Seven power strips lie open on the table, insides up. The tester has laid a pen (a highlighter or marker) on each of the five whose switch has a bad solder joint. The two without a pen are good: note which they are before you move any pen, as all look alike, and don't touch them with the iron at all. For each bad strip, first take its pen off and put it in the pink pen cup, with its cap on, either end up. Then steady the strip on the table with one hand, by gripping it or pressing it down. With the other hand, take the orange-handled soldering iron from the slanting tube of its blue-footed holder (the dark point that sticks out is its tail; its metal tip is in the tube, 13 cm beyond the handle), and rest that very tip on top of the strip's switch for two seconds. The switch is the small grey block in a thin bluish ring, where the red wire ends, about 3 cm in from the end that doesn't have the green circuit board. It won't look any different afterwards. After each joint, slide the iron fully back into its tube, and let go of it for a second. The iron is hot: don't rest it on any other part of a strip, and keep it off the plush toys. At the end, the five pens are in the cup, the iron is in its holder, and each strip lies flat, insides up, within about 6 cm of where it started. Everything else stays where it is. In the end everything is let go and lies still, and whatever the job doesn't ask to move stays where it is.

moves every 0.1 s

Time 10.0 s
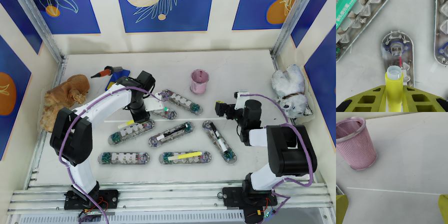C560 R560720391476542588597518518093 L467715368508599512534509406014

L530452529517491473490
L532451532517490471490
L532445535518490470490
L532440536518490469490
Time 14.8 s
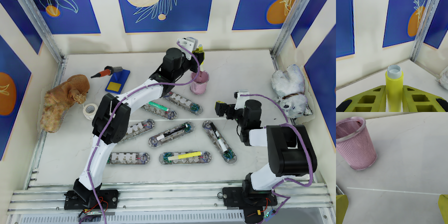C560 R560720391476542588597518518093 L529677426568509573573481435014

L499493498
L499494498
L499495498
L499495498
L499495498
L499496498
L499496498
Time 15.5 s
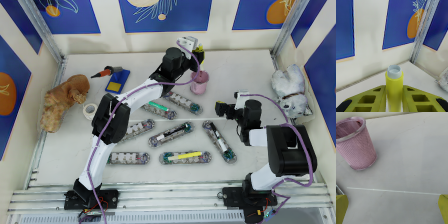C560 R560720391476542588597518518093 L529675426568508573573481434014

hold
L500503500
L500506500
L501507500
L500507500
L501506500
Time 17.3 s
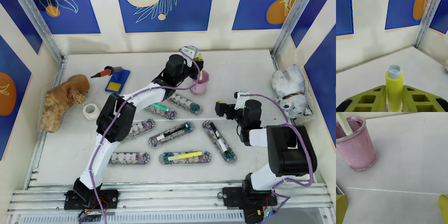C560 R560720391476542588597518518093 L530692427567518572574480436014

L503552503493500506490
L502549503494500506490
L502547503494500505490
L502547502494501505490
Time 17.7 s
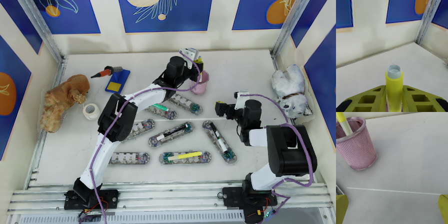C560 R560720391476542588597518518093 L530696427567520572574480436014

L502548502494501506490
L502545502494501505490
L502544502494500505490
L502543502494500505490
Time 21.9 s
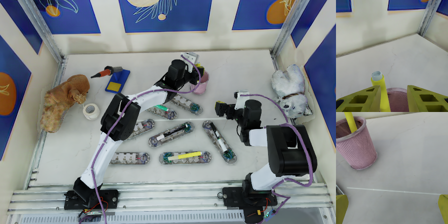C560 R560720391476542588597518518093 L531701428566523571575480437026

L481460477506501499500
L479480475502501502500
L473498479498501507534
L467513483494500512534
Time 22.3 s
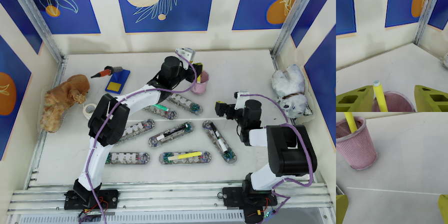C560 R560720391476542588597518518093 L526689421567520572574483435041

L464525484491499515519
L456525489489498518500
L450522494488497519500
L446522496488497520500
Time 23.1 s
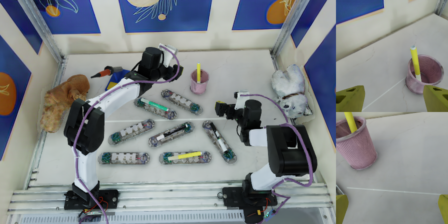C560 R560720391476542588597518518093 L500686416553547571580499441059

L456530489487498517500
L454529490487497518500
L449527491486497520500
L444517492488496520500
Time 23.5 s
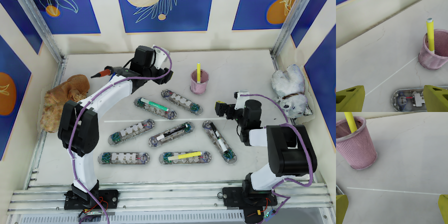C560 R560720391476542588597518518093 L490691414546559567581504441059

L444507492490495519500
L443502490491495519500
L457503491492496515500
L456507492491496515500
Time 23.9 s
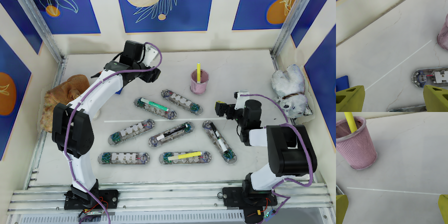C560 R560720391476542588597518518093 L475688413533569564581514444059

L453512492489496517500
L448513492488496519500
L443510493489495520500
L443511492489495520500
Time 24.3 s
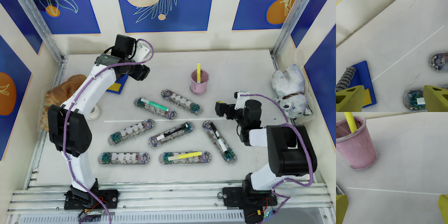C560 R560720391476542588597518518093 L464686413522575562581522445059

L443513490488495520500
L442515490487495521500
L442515490486495522500
L444518490485495521500
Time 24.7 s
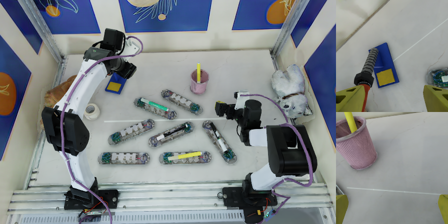C560 R560720391476542588597518518093 L448681412505580560578534448059

L445522491484494520500
L448528492483494519500
L452532493482495517500
L463532493484496513500
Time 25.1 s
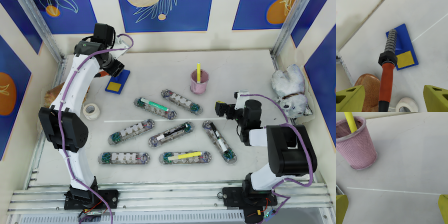C560 R560720391476542588597518518093 L436679412493582556575542449059

L473533499486496509500
L482534504488496507500
L486535509489497505500
L487536508489496504500
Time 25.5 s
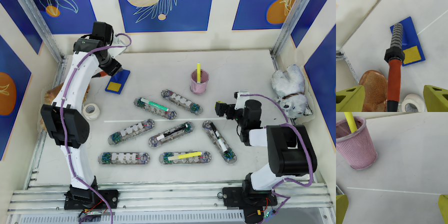C560 R560720391476542588597518518093 L432681414488584553574544448059

L486534506489496504500
L487532505490496504500
L487532505490496503500
L487533505490496503500
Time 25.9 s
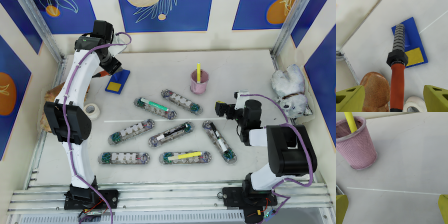C560 R560720391476542588597518518093 L431682417487584553574544449059

L487533504490496503500
L488533501490497503500
L489531498490497503500
L489530497490497503500
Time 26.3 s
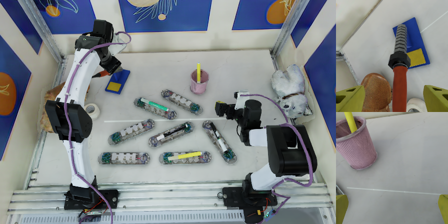C560 R560720391476542588597518518093 L431683418486584552574544449059

L489530497490497503500
L489530497490497503500
L491527497491497503500
L494518497494498502500
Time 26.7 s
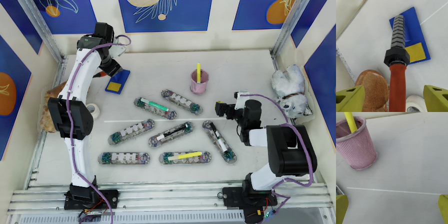C560 R560720391476542588597518518093 L428690418484587546574542447059

L498506498
hold
hold
hold
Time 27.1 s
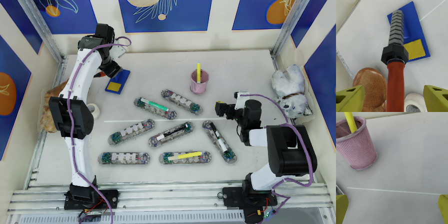C560 R560720391476542588597518518093 L428691417483588544574541447059

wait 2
L500498500
hold
R505503500498504501460 L502497506503501499490
R511507499496509503460 L503496512506501498490
R506509498493513506460 L499506507503501498494
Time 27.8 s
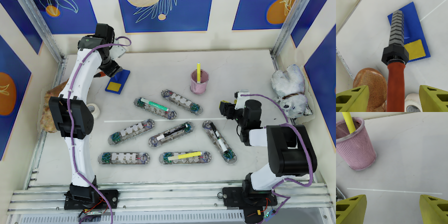C560 R561720391477542588597519516054 L428691417483588544574541447051

R500512496490517507460 L495517503500501498500
R484510494490515508460 L493523499497501499500
R470504492492513508474 L495520499497502499500
R466497494495512508491 L498514502499503498500
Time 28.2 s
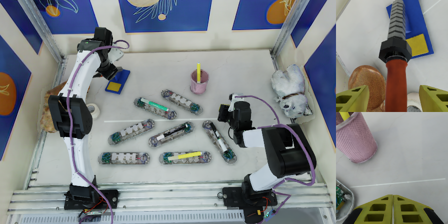C560 R555725388483549585597526504000 L425696417481589541575540447050

R467491493497511508500 L500514504499503498500
R468488493498511509500 L499517504498502498500
R468488491497510509500 L499518505498502498500
R481490495498509506500 L501518505498502498500
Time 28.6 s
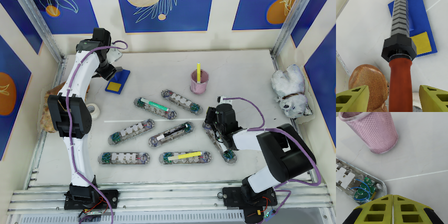C560 R540724384482553583594534499000 L423697417480589541575540447050

R480490498498510506500 L503517504498502498500
R476490499497511506500 L505514504498503498500
R465489498497510507500 L505512503499503498500
R463492495496510507500 L505511503499503498500
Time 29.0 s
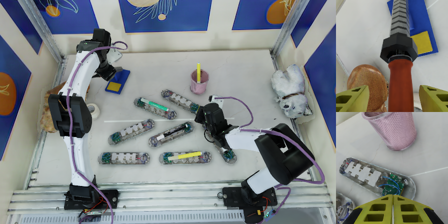C560 R528720383481552583591541495000 L422699417480590540575540447050

R467500491494510506500 L505511503499503498500
R468506488493510505500 L505511503499502498500
R482507492494509502500 L504510501
R481505493495509503500 L502506500
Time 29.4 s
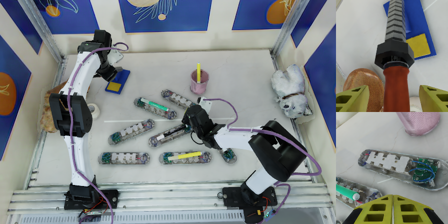C560 R516720380480555581587547490000 L423701418482590539574538445050

R477503494495509503500
R467502492494508504500
R463501491494508505500
R466502491494509504500
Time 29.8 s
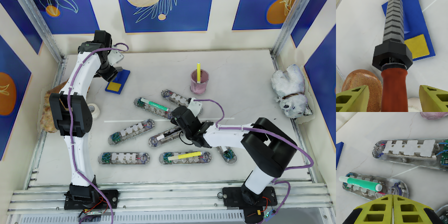C560 R505719378478556580584553486000 L424702418483590539574538445050

R467504490494510504500
R467505488493510503500
R467506487493509502500
R468507486493508502500
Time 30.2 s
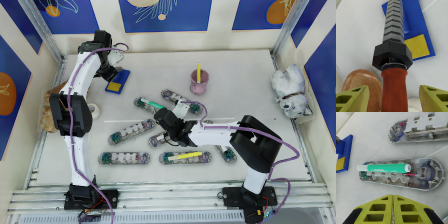C560 R489718374476559577578559479000 L424702418483590539574538445050

R483508490495507499500
R483508491495508499500
R478506493495509500500
R467503492495509502500
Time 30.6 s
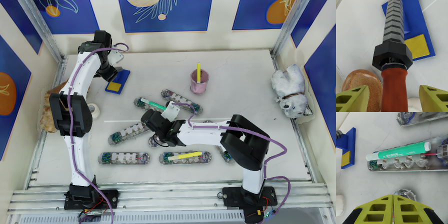C560 R478717372476561575573563472000 L424702418483590539574538445050

R478505493496507500500
R482507491496506499500
R481508490496506498500
R470507488496506499500
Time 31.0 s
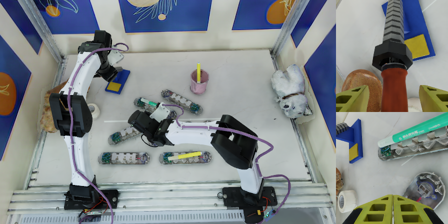C560 R470717370475563574569565468000 L424702418483590539574538445050

R479507489497505498500
R483512491498504497500
R488516495499503495500
R484516498500502495500
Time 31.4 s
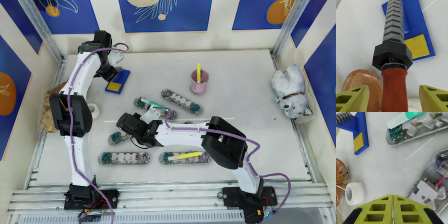C560 R458717368472564572565568465000 L424702418483590539574538445050

R486515496501501494500
R494516496501501493500
R501518498500502492500
R505519499500503492500
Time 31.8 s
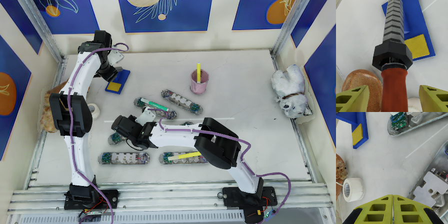C560 R454720367472564571566567466000 L424702418483590539574538445050

R506519500500503492500
R507518499500502492500
R506517499501502492500
R506517499501502492500
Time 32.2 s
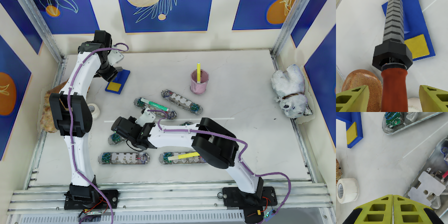C560 R454723367473565571567565465000 L424702418483590539574538445050

R506517499501502492500
R506514500501502493500
R506510500501502494500
R505508500501502494500 L500499500500500500460
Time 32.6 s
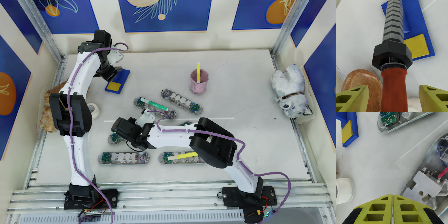C560 R455725367474566570568564465000 L424702418483590539574538445041

R505508500501502494500 L500499500500500500460
R505508500501502494500 L500499500500500500468
R506508500501502494500 L500499500500500500475
R506508499501502494500 L500499500500500500475
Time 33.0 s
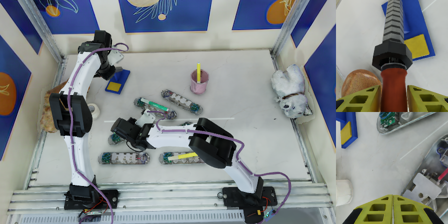C560 R455726367476566571569563464000 L424702418483590539574538445026

R505506498501501496500 L500499500500500500475
R502502499
hold
hold
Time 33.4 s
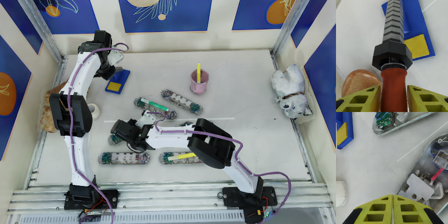C560 R456727367479567572571561464000 L424702418483590539574538445026

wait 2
R501501497 L497491489
R501502494 L494482478501499500490
R501502494 L491474466502499500490
R502502495 L489468458503499500490
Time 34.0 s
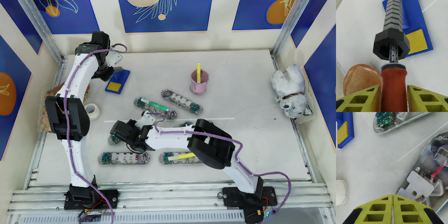C560 R456727366478566572571561465000 L423699415483590541575539446026

R503502497 L488467457503498500490
R504502499 L492478470
R504502499 L493481471503499500490
R504502499 L492482469504499499490
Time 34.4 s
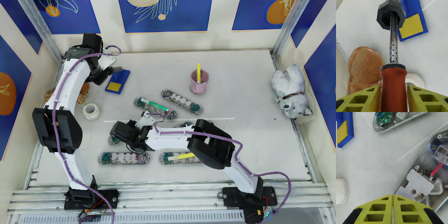C560 R456727365479566572571561465000 L420690403483589543576540448026

R503502499 L490478463505499499490
L493479471504499500490
R500497500 L497482470504505500490
R499496501 L502485469503511500490
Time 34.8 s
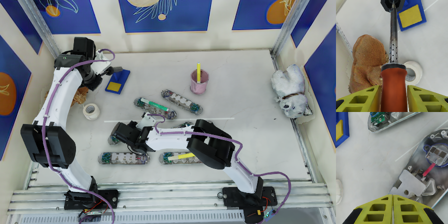C560 R457729365480567571572560464000 L418683394482587546576542450026

R498495501 L503486464503514500490
R498494501 L508484473503519500490
R498495501 L513489479502523500490
R498498501500500501500 L518500487498526500490
